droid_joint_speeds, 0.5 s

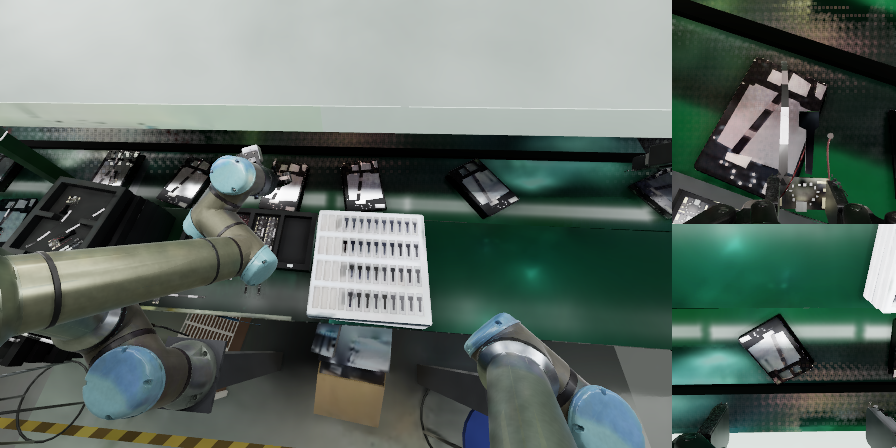R joints 46 -127 111 -96 -71 -40, 373 -469 543, 46 0 -89, 0 100 1, 88. L joints 49 -80 133 -168 -70 127, 529 249 220, 53 0 -85, 24 -96 15, 33. Camera 80 5 886, 43 7 -90, 7 -100 -4

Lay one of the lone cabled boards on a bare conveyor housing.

[0.00, 0.00, 0.00, 0.00, 0.00, 0.00, 0.00, -0.25, 0.58, -0.46, -0.08, 0.17, 0.26, 0.74]
